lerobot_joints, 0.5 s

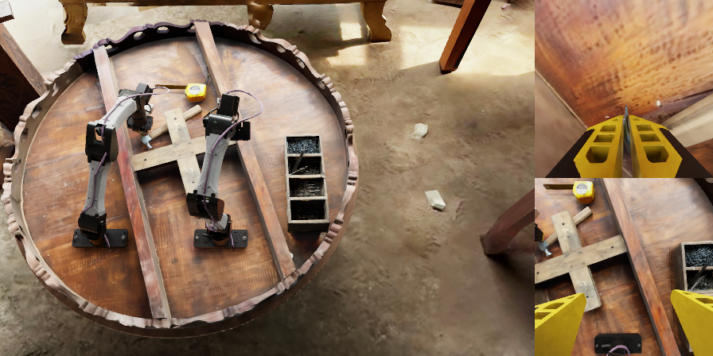R joints -12 78 98 -82 -6 -11, 283 -264 314, 47 2 -88, 2 -100 -1, 94. L joints -14 143 122 -68 -7 -6, 472 126 20, 4 11 -99, -14 -98 -12, 5. Camera -576 -398 1670, 45 0 -89, 0 -100 0
{"right_j1.pos": -11.7, "right_j2.pos": 78.3, "right_j3.pos": 97.9, "right_j4.pos": -82.2, "right_j5.pos": -6.5, "right_j6.pos": -10.9, "right_grip.pos": 100, "left_j1.pos": -14.3, "left_j2.pos": 142.6, "left_j3.pos": 121.5, "left_j4.pos": -68.4, "left_j5.pos": -6.9, "left_j6.pos": -6.0, "left_grip.pos": 6}

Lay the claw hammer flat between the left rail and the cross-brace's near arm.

{"right_j1.pos": -11.7, "right_j2.pos": 78.3, "right_j3.pos": 97.9, "right_j4.pos": -82.2, "right_j5.pos": -6.5, "right_j6.pos": -10.9, "right_grip.pos": 100, "left_j1.pos": -14.1, "left_j2.pos": 143.4, "left_j3.pos": 122.6, "left_j4.pos": -69.6, "left_j5.pos": -9.6, "left_j6.pos": -4.9, "left_grip.pos": 0}
